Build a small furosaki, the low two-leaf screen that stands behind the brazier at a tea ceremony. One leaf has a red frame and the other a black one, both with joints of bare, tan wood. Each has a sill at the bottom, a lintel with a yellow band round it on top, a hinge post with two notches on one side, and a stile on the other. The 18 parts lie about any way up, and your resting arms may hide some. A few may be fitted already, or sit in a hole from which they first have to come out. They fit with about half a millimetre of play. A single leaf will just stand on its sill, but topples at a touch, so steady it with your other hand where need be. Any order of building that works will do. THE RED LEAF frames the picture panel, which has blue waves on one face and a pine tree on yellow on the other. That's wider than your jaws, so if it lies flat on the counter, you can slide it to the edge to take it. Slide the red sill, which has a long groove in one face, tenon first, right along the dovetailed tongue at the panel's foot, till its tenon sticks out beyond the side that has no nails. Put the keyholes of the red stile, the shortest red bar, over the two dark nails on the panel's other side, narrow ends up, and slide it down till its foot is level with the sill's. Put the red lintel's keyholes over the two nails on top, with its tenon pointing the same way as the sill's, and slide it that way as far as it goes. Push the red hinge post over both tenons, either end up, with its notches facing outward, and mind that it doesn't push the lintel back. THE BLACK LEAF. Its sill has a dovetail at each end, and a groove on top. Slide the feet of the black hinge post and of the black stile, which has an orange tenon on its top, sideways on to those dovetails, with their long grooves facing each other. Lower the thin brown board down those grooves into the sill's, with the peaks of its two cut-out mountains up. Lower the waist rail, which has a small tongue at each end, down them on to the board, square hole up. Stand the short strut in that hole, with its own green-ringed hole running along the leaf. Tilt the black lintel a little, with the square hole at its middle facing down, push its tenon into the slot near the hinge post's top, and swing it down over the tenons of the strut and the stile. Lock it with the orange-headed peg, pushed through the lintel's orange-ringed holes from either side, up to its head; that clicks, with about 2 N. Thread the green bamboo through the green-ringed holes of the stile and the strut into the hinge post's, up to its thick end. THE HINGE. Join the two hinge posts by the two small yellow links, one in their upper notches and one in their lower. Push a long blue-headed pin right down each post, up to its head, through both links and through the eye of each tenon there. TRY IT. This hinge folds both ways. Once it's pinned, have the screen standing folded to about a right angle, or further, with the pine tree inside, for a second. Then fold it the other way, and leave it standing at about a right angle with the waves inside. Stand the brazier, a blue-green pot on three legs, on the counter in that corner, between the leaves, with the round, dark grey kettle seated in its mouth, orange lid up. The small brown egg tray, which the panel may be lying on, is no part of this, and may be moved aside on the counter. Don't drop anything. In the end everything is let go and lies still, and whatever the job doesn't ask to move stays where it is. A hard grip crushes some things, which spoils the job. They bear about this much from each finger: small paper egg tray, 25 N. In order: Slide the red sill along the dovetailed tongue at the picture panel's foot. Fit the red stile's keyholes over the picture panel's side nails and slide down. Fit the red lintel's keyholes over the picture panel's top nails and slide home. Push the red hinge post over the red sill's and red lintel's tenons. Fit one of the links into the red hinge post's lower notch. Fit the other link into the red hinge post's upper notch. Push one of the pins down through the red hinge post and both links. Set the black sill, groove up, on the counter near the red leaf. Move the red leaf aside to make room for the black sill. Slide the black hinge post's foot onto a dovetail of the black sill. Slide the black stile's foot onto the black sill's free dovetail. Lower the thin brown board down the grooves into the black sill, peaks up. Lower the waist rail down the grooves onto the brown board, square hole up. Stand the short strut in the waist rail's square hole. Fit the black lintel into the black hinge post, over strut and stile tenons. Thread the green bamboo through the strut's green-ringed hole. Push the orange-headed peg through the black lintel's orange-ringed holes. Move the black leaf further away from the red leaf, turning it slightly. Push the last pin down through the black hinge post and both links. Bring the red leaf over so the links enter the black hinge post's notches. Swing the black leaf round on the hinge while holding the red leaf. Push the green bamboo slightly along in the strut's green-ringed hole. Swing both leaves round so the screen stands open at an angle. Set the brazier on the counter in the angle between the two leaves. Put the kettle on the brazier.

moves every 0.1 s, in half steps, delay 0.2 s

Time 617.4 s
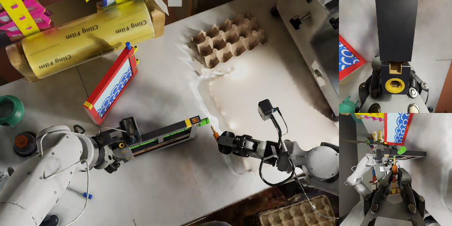C572 R534735310407519530522597508012e647682252 L471753305543589517536500407031e436646234

R479490491495502513490
R483492492496500509490
R483490494495502511490
R483490492495502511490
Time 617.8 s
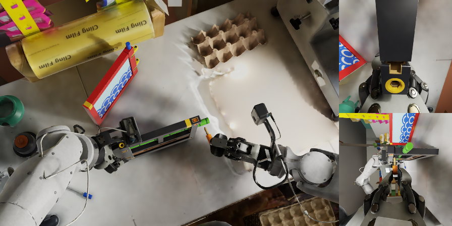C572 R529733309406509532511599503012e646686255 L471753305543589517536500407031e436646234

R485492493496502509490
R487492495496502509490
R487492493496500509490
R487492493498500510490
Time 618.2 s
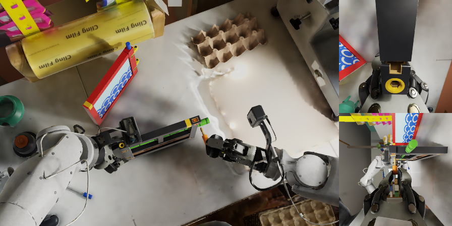C572 R526731308406504533504600500012e646689256 L471753305543589517536500407031e436646234

R491492496499502506490
R495496497
R497496497
hold
